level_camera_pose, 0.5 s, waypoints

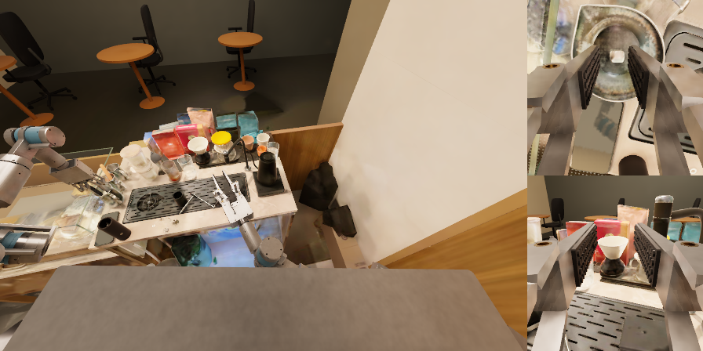R -172 552 436, -49 0 87, 87 0 49, 34. L -729 693 452, -6 99 12, 89 0 46, 26. Base. Camera 781, 0 78 62, 100 0 0
R457638359451500587587500549034 L318673363494599512589500546026 B500500500

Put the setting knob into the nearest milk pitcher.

R457638359451500587587500549035 L322654359494599512588500547025
